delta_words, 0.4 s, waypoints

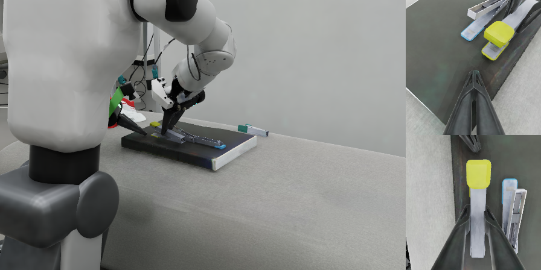R -91 370 1211, -35 88 33, 61 -5 79, 15. L -153 386 1251, 85 53 2, 3 0 -100, 0. Camera 424, 0 30 95, 100 0 0

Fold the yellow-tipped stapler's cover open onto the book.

R left 1 down 2 near 2 tipaway 0 close 4 L right 0 tipaway 0 open 1
